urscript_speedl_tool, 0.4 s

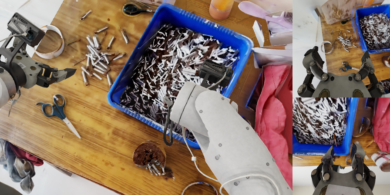R 132 905 236, 13 97 19, 91 -4 -42, 54. L -213 833 375, 48 57 67, 81 1 -59, 121. Camera 1008, 0 95 31, 100 0 0

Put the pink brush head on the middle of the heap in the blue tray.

speedl(in_tool([0.000, -0.055, 0.016, 0.03, 0.03, 0.00]), a=5) # right
rq_move(212) # right
speedl(in_tool([0.000, 0.000, 0.000, 0.00, 0.00, 0.00]), a=5) # left
rq_move(0) # left
